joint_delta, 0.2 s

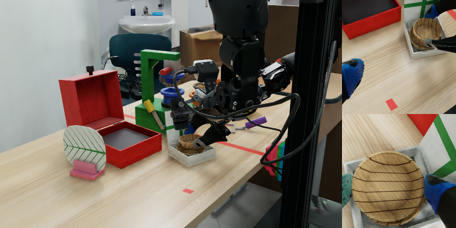R joints 9 -1 -54 58 1 2 -9, 255 123 53, 50 63 -59, 80 -59 5, 64. L joints 68 -91 15 102 -59 7 -49, 167 240 171, 74 -46 -50, -53 -85 0, 89. Camera -266 912 470, 56 -75 -34, -80 -60 -1

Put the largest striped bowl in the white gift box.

R503493500474500498521493 L500500500500500500500501
